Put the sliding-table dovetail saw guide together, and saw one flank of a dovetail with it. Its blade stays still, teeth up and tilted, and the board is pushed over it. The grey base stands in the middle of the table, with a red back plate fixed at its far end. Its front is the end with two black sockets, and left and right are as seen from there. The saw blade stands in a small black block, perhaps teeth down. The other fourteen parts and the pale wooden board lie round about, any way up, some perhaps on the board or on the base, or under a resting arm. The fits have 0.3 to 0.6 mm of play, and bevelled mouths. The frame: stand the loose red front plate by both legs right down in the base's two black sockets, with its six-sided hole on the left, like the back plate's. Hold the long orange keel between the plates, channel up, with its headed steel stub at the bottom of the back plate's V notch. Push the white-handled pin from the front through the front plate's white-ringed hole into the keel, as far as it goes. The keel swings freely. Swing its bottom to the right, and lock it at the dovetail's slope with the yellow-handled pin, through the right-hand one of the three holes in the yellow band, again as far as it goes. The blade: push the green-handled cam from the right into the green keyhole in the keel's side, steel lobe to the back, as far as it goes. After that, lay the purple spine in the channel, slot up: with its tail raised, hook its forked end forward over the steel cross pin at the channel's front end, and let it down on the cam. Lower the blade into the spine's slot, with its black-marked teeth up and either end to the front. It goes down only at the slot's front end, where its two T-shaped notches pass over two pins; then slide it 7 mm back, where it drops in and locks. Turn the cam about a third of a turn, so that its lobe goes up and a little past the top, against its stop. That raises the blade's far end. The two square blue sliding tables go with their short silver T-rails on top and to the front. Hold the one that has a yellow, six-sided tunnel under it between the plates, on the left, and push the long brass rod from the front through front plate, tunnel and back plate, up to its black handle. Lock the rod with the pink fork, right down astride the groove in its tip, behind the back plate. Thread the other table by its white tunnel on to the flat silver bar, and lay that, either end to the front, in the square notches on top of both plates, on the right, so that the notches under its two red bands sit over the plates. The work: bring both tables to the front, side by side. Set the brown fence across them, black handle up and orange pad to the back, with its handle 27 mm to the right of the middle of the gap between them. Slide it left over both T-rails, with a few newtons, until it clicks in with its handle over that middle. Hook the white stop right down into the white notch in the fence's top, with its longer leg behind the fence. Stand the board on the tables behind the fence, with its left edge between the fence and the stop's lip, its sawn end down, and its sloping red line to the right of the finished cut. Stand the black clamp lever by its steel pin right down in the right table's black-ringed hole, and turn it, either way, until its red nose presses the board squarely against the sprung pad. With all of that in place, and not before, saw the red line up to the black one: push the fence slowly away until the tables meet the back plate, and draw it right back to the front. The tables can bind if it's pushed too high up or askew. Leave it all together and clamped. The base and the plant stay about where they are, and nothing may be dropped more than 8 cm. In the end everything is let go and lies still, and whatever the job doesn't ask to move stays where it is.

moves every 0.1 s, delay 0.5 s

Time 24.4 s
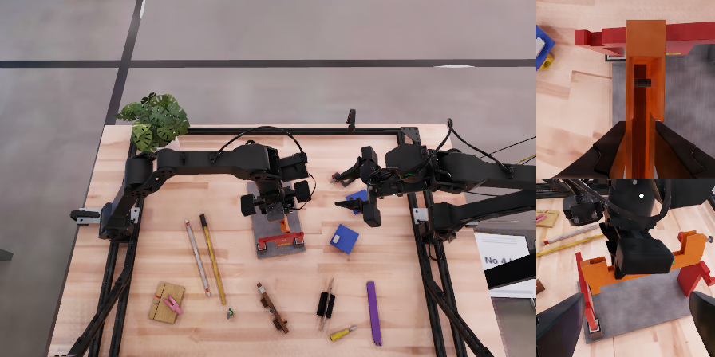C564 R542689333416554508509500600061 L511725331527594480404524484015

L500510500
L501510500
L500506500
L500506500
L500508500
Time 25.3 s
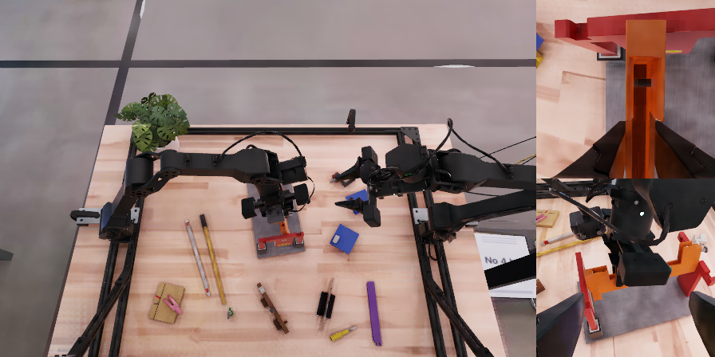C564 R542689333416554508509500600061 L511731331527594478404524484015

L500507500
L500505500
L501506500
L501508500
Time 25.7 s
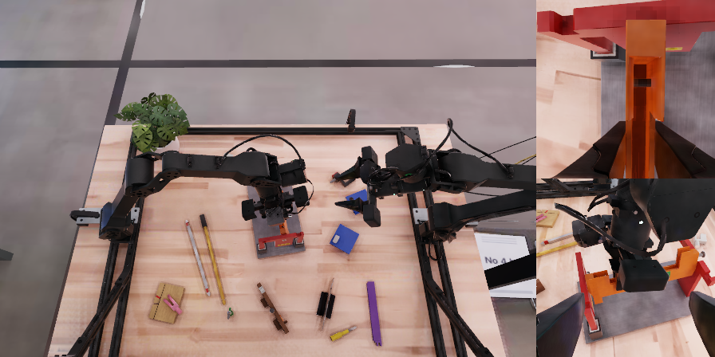C564 R542689333416554508509500600061 L511734331527594478404524484015

L500510501
L500509500
L500505500
L500502500
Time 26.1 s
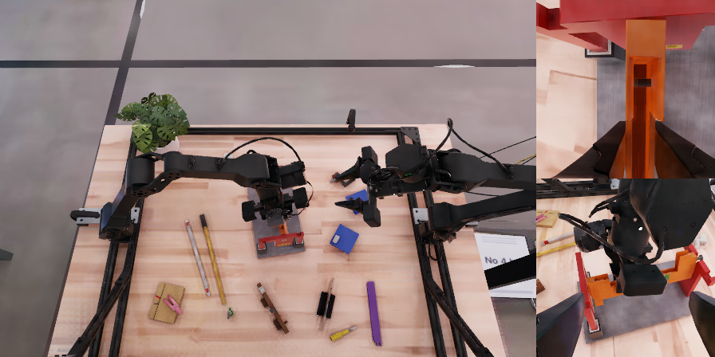C564 R542689333416554508509500600061 L511737331527594478404524484015

hold
hold
hold
hold
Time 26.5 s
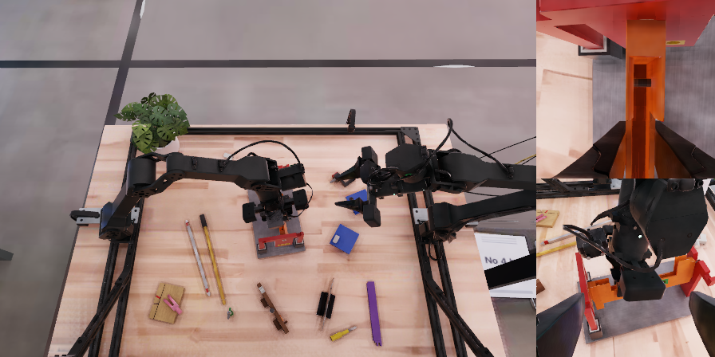C564 R542689333416554508509500600061 L511740331527594478404524484015

R499505507497503498470 L500500499501499499490
R499510514495507496470
R499522529491515490481
R499532540487522486500
R504538547484527485500
R507539547483528486500
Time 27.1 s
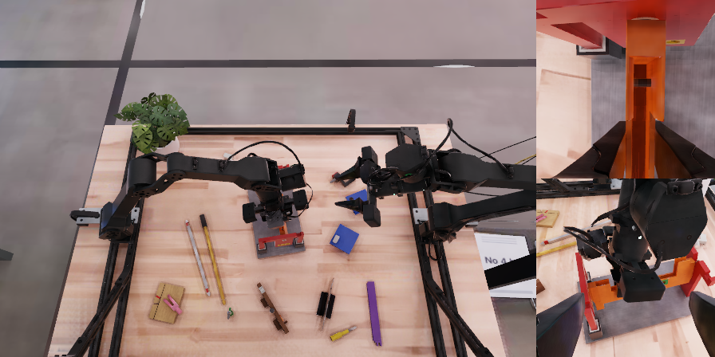C564 R542689334417555508510500599055 L511740331528594478404524484015

R514539547483529486500
R518540547483530486500
R524539544483531487500
R527538542483532488500
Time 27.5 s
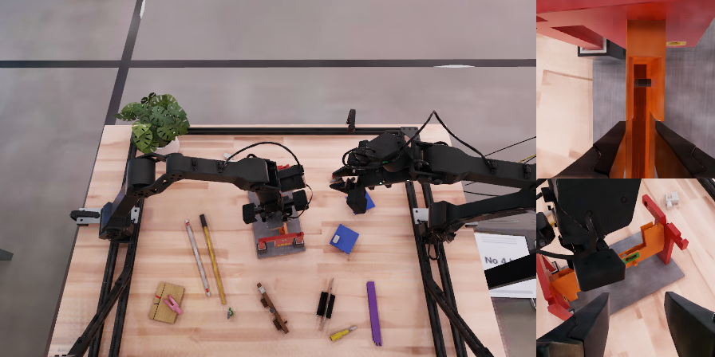C564 R542699346429568518534511593031 L511740331528594479405525484015

R532537538483532489500
R536537536483532489500
R540537531482534489500
R543536528482535489500
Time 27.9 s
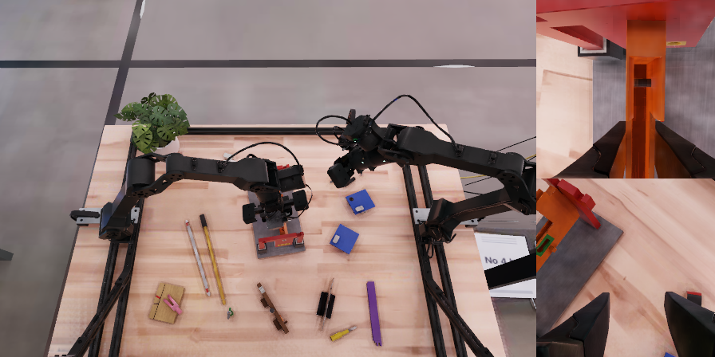C564 R548715365454585525571520567031 L511740331528594479405525484015

R541532521484531490500
R538529516486528491500
R526520510490519494500
R516512505494513497500
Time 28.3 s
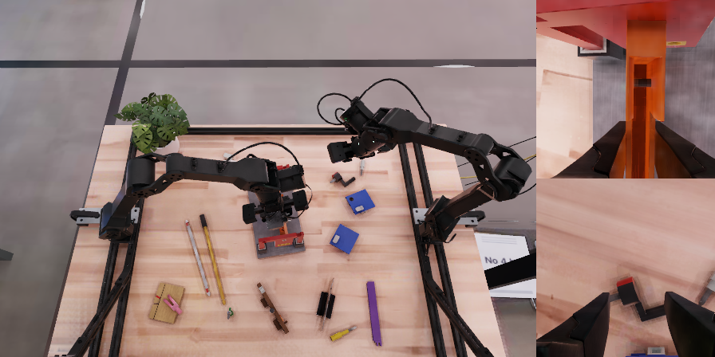C564 R562730380480596519596516524031 L511740331528594479405525484015

R506504501498505499500
R502501501
hold
hold
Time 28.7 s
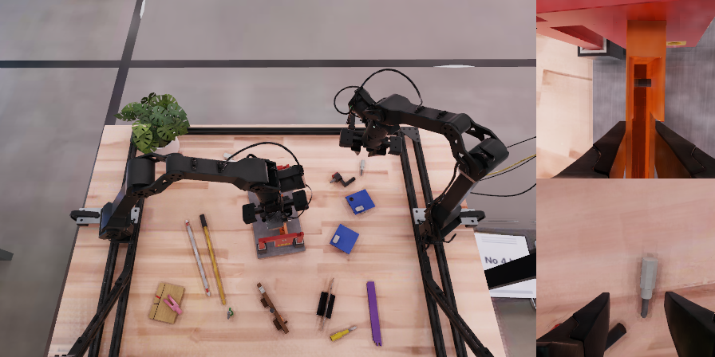C564 R578743388498600502598503480031 L511740331528594479405525484015

hold
R498506499500499500500
R497513497500497500500
R497519497500496500500
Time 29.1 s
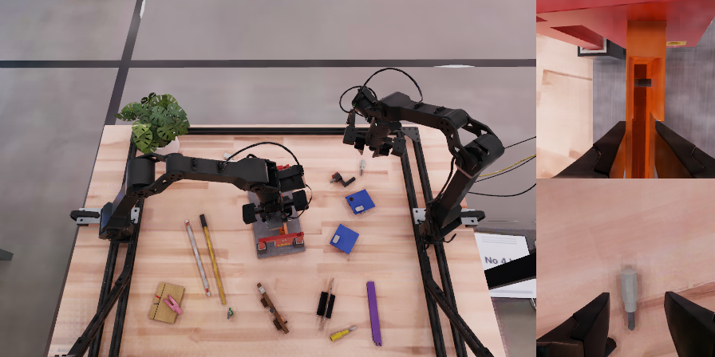C564 R581745388500600499596500472031 L511740331528594479405525484015

R497522498500496500500
R498520498
R499517499
R500511500
R500507500
R500502500
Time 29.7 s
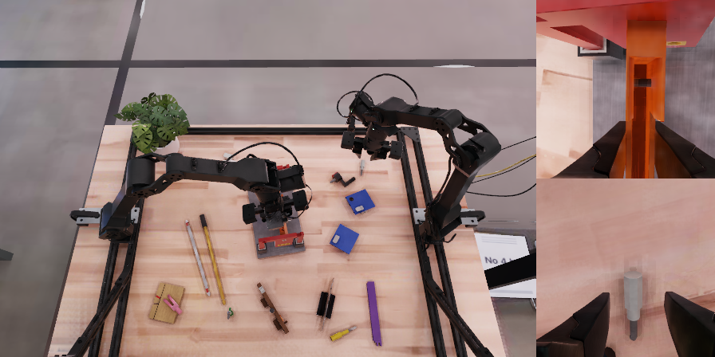C564 R580750388500600499597500476031 L511740331528594479405525484015

hold
hold
hold
hold
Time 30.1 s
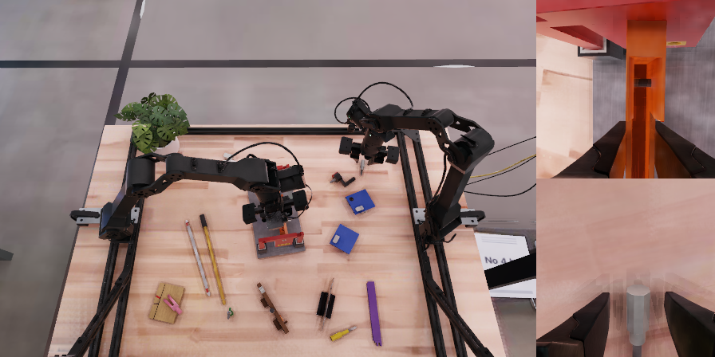C564 R579756387500600499597500477031 L511740331528594479405525484015

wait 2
R500501500500500500469
R500500501500500500469
R500500500500500500482
R500500500500500500488
R500500501500500500488
